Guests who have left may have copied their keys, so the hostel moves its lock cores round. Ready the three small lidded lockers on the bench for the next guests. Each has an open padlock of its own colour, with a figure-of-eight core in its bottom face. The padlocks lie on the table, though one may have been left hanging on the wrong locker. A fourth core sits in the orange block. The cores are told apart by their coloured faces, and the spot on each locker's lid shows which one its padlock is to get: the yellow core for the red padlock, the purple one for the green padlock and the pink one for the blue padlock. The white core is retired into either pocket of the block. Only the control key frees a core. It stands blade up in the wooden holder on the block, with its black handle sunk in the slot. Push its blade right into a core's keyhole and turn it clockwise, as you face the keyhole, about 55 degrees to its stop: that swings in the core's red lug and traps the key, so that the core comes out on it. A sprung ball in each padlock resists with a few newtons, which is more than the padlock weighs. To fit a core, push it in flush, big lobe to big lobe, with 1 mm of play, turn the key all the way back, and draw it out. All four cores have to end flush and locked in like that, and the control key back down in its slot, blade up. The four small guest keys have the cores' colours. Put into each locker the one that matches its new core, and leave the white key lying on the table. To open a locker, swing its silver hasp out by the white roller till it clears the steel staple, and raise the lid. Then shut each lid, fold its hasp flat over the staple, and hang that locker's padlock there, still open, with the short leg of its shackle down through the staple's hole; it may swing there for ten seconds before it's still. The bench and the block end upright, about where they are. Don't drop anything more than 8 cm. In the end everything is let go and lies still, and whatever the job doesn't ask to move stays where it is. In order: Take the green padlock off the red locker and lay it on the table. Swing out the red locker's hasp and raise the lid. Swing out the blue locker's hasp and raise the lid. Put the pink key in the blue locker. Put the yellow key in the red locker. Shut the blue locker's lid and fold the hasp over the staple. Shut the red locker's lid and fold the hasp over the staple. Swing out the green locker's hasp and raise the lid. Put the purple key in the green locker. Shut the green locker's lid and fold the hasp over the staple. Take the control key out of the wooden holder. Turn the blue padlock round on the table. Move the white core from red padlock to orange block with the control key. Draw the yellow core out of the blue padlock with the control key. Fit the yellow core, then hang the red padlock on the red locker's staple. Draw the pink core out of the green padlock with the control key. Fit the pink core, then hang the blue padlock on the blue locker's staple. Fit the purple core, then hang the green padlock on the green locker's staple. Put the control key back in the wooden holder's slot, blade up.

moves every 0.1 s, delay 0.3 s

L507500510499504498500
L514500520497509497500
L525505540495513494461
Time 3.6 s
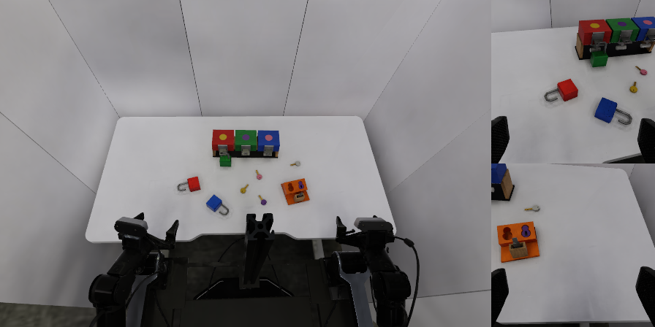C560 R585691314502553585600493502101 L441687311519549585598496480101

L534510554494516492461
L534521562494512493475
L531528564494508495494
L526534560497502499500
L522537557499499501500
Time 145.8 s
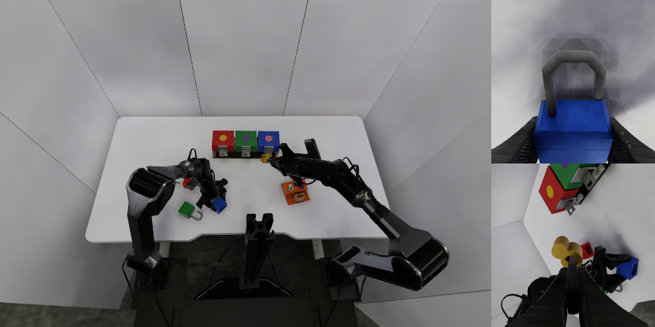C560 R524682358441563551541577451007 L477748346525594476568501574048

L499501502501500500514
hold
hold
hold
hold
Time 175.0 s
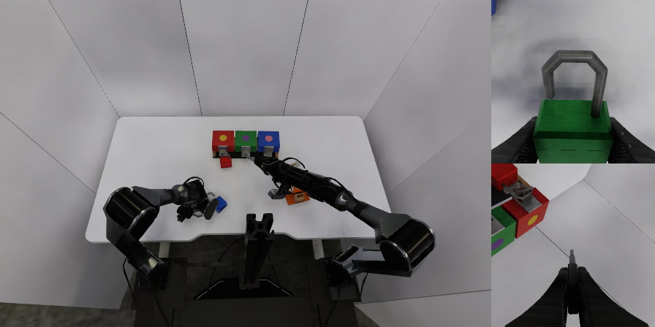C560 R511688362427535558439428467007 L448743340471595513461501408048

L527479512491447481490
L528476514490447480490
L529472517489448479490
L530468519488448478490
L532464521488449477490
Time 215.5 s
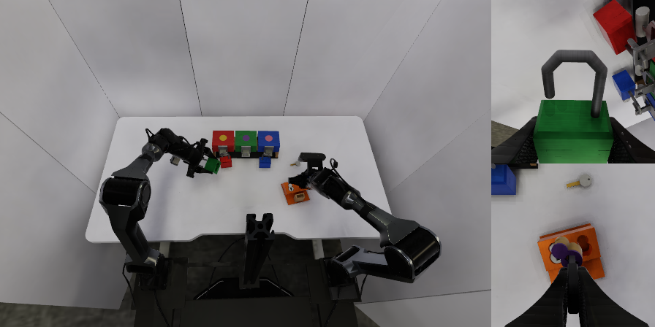C560 R555711358497586550600499507007 L475714372565576505534466588048

R464473501526454480494 L522479508509502489490
R462473500527454481494 L512488507506500494490
R460477500527454481494 L507494505503499497490
R458479500527453481494 L505496504502499498490
R458483500526455482494 L505496503
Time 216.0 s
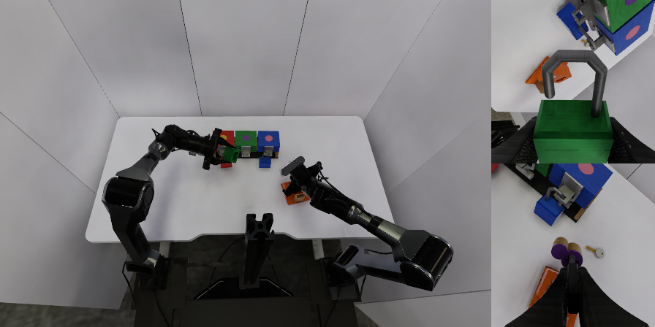C560 R542700359480568571573462557007 L491700376581557510531443576048

R459485501526458483494 L505496503
R460488501527461485494 L504497503
R459490502527463485494 L503498502
R459490505527467488494
R461490507526472492494
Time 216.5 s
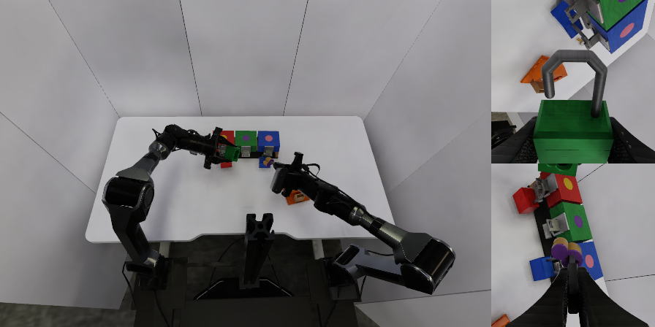C560 R526691360448549570519427565007 L492699376582556511530441575048

R466497510516482497494
R470503513508490500494
R480504510502496502494
R489503505
R493500501
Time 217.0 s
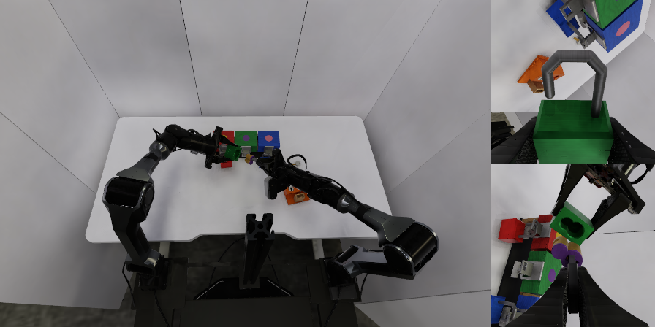C560 R512689362429538560484409539007 L492699377582555512529440575048

R494499499499499503494
R494500499499499503494
R494500499
R496500499
R497500500
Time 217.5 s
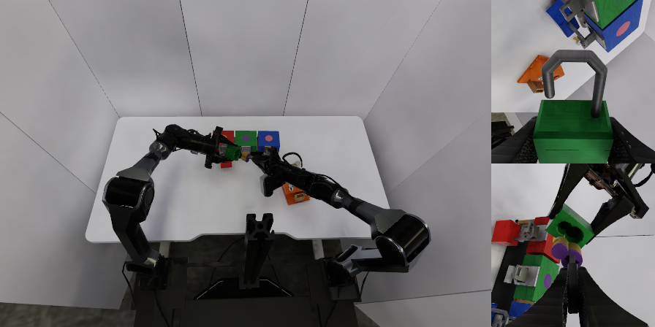C560 R510690364429537559484409537007 L492699377582555512529440575048

hold
hold
hold
hold
R499500501
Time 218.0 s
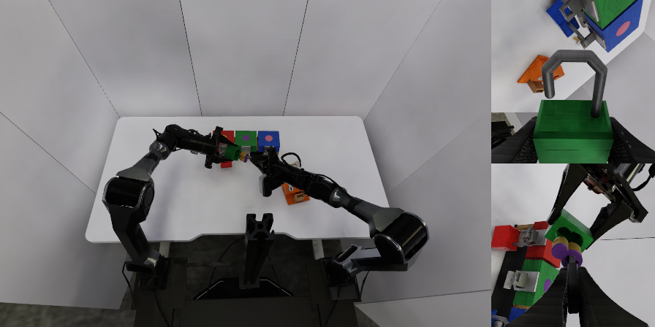C560 R509690364427536559485409538007 L492699377582555512529440575048

R497500502
R496500502500500499494
R495499502
R495501504
R496504506
R498505505
R501505503
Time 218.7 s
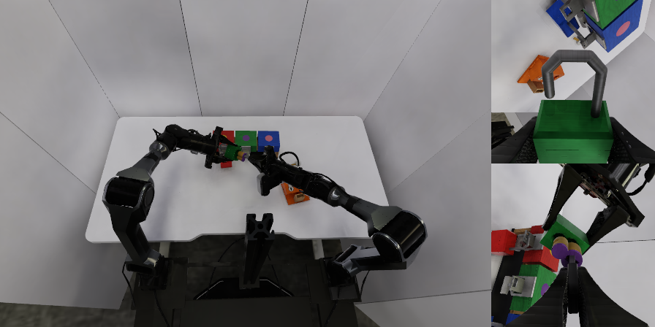C560 R507689365427535558486408538007 L492699377582555512529440575048

R502503501
R502503501
R502503501
R502503501
R498505504
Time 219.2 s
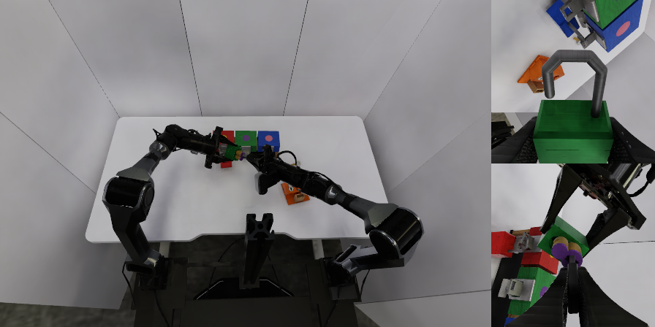C560 R505689366426535558486408538007 L492699377582555512529440575048

R493506508
R489506510
R487506511
R487505511500499500494
R487505510
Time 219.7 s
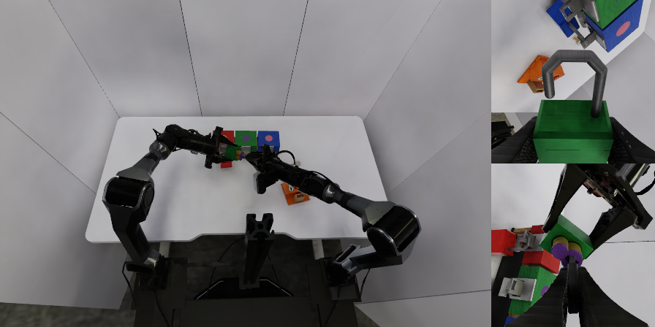C560 R504691367427537558485409538007 L492699377582555512529440575048

R490503506
R494501502 L500499498
R497499500 L500499498
R498499499 L501499497
R498499499 L501499497
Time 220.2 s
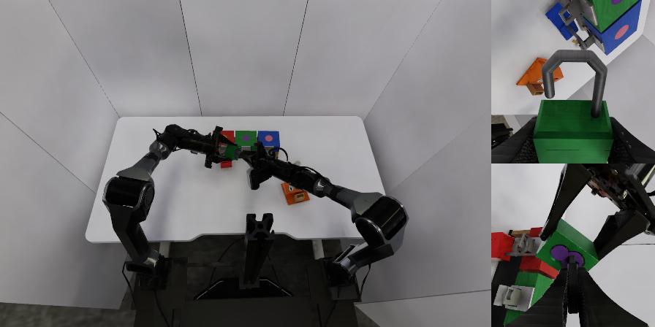C560 R500694371428538558484409539007 L492699377582556513529440575048

R498499499 L501499498
R498499499 L501499498
R498499499 L501499498
L501499498
L501499498
L501499498
L501499498
L501500498
R500499500506497496494 L501500498
R500499500511495492494 L501500498
R501500501521491484494 L501500498
R502501501529487478494
R502501501536484472494
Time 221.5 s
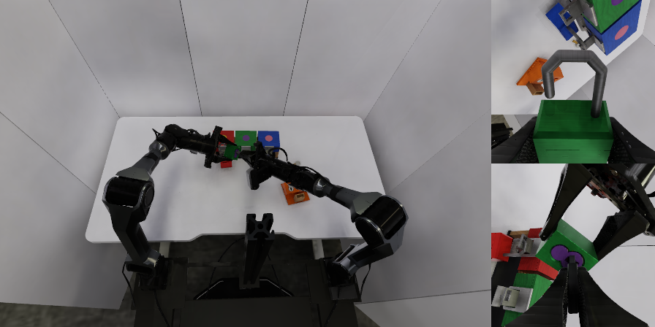C560 R499694371427537558482408536007 L491699377582556513529440575048

R502501501540482468494
R502501501540483468494
R502501501538484470494
R502501501529487476494
R502502500521491483494
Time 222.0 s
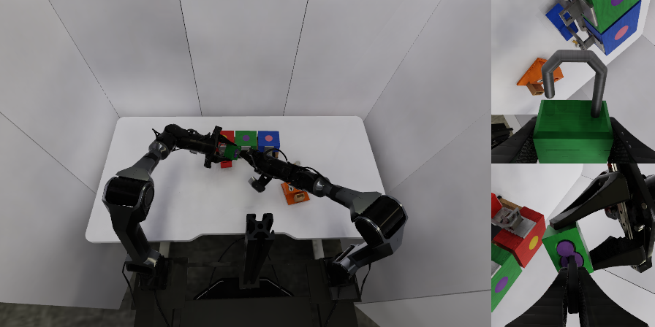C560 R499694371427536558453412496007 L491699378582556513529440575048

R503501500512495490494
R503501501506497494494
R503501500498501501494
R504501500493503505494
R504500499490505507494
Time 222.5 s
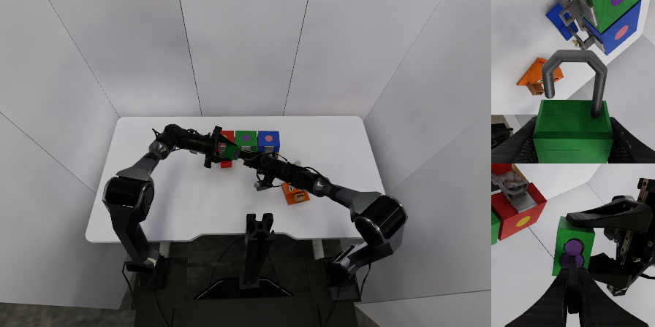C560 R499694372427536558435438456007 L491699377582556513529440575048

R505500499488506509494
R513497492491504506494
R520493485495502503494
R524491484
R523491485 L496500506
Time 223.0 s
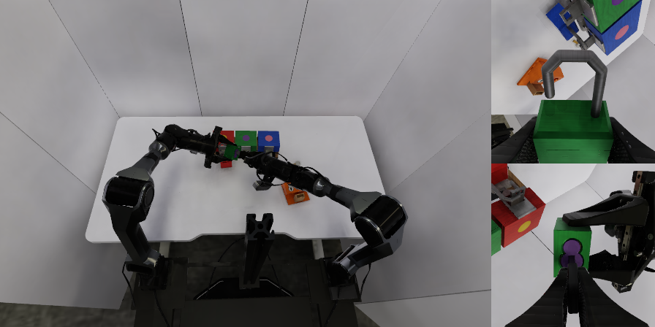C560 R500694371427536558438430465007 L492699377582556512529440575048

R517493491 L492503512502496501490
R512496496 L492503512502495501490
R509498498 L493503511501496501490
R508499499 L495503508501497501490
R508501500 L497501505
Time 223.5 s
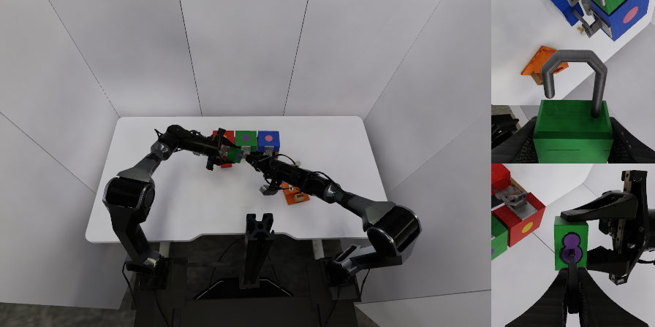C560 R505691366426536557439428466007 L494698374583555508532440574048

R509504500499503498494 L499500502
R508504501499503498494
R507505501499502498494
R505504502
R503503501
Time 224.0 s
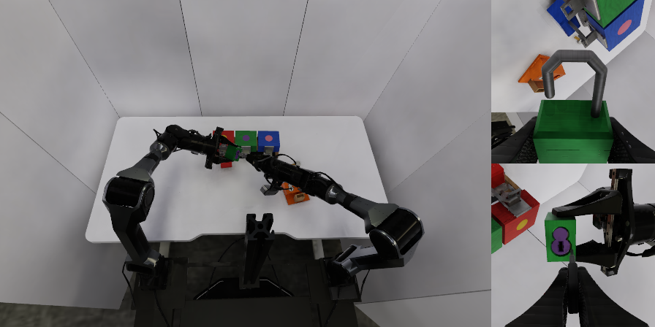C560 R505689365425534557441427465007 L492699376583555511530440574048

R501502500
hold
hold
hold
hold
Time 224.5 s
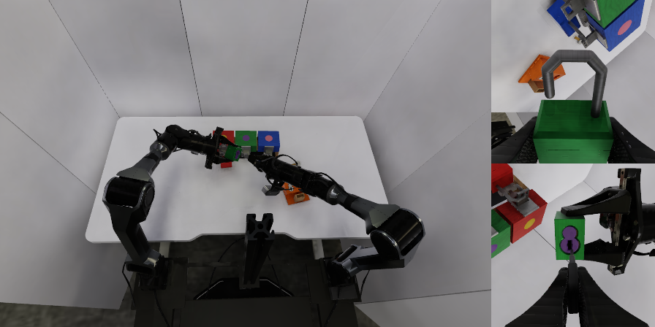C560 R506690366426536558439428467007 L492699376582555511530440574048

hold
R505497496 L502506502506499503490
R510495492 L504512504512499507490
R513494490 L506526507523498515490
R513495490 L510536506531499522490
R508498493 L510546503536500529490
R504500497 L508550502537500533490
L506542502533501531490
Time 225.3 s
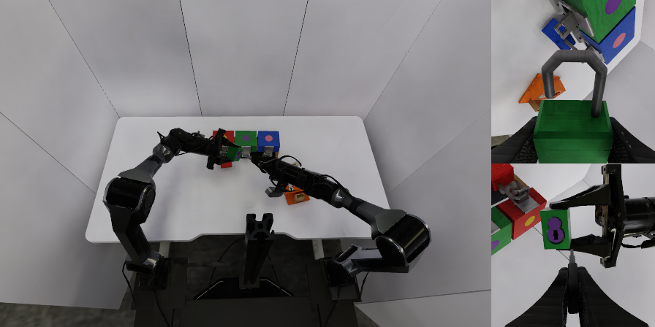C560 R510688363426535558439428467007 L494704379577560522535432565048

L504532503529501528490
L504524504525501524490
L503521503523501522490
L505518503524502522490
L506516503525502523490
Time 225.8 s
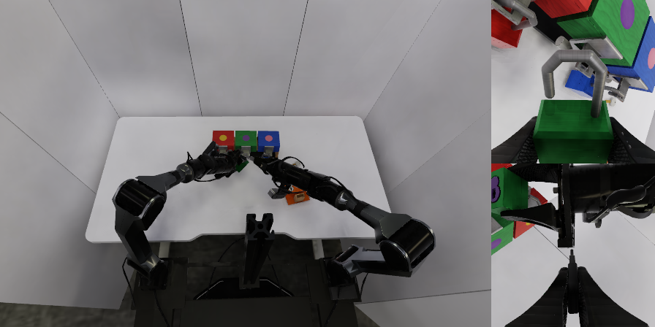C560 R511688362426535558439428466007 L498721379553571547561430536048

L509515505530501527490
L511514505535501531490
L512511506538500536490
L513506506539499537490
L510500510535497534490
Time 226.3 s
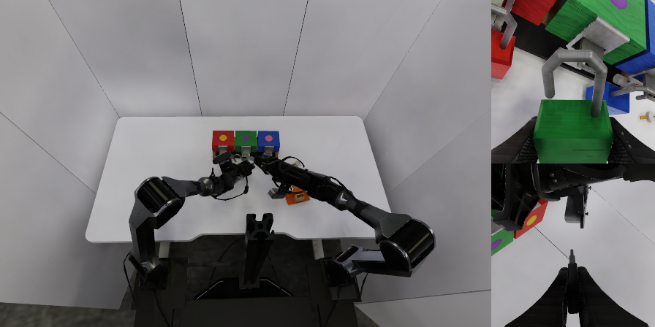C560 R511688362426535558439428467007 L502731379531565569585448511048

L506497513530495530490
L501493520521496519490
L498489525513497510490
L497487519508498503490
L498487512506499501490
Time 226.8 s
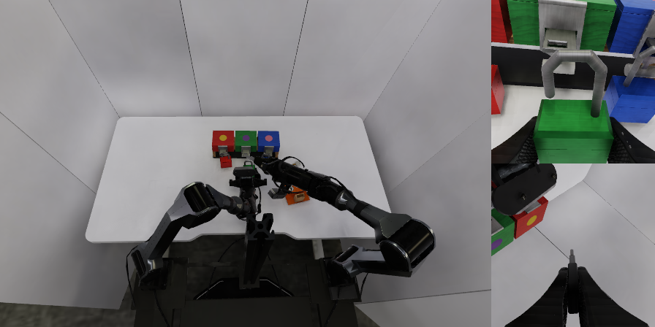C560 R511688362426535558439428467007 L507739382505541591600493498048

L498489506505500501490
L500490502505501501490
L501490502505501501490
L501490502505501501490
L501491501505501501490
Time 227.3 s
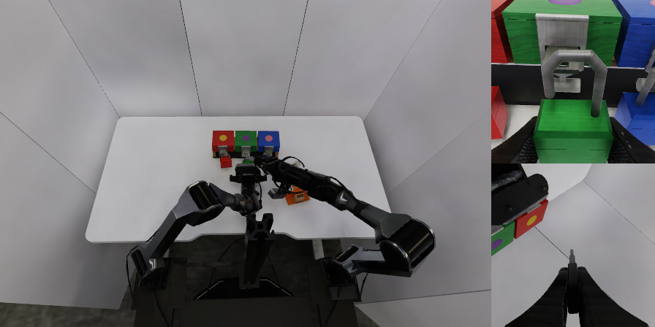C560 R511688362426535558439428467007 L506738387501537593600497500048

L501493501504500501490
L500496500
hold
L501500498
L502501498
hold
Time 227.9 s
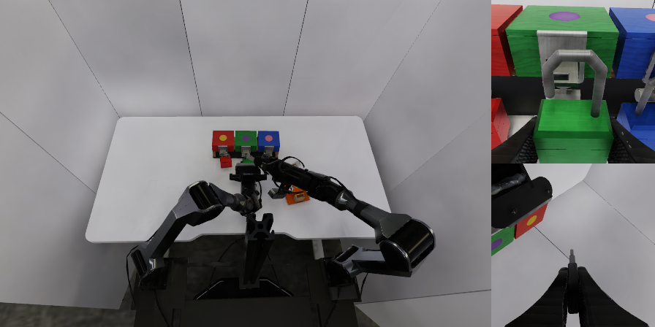C560 R511688362426535558439428467007 L506736388500533594600499500048

hold
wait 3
L500500508
L501499515
L500499521
L501500523
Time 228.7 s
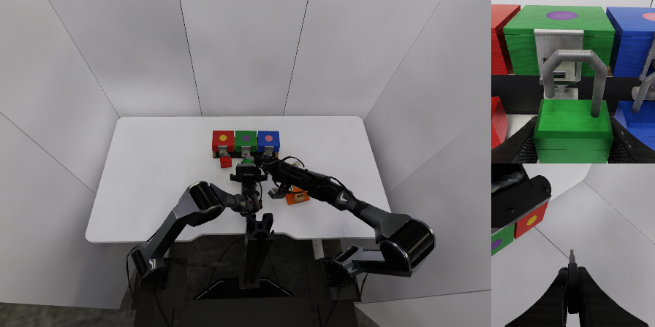C560 R511688362426535558439428467007 L507736388501533594600499500048

L500501516
L500502509
L501502503
L503501502
L502501502
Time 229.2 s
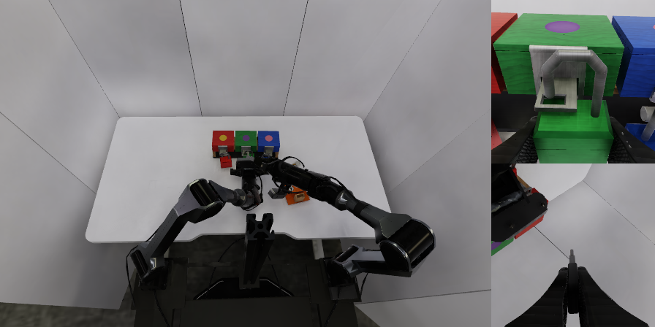C560 R511688362426535558439428467007 L506736394499532595600499501048

L502501502
L501505502
L500507502
L500510501
L500511501
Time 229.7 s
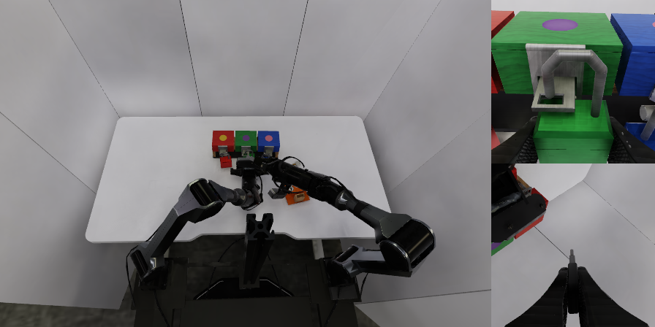C560 R511688362426535558439428467007 L507736394500533594600499500048

L500507501
L499504500
hold
hold
hold
